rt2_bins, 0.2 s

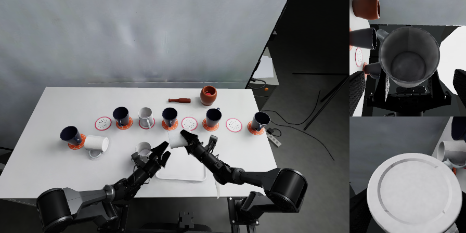R 275 -33 220, 77 64 -3, 2 -6 -100, 79. L 221 49 214, 76 -64 7, -3 7 100, 99. Camera -94 26 952, 55 -2 -84, -4 -100 0

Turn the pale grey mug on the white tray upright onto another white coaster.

0 128 128 128 128 128 128 156 140 114 129 130 128 129 0
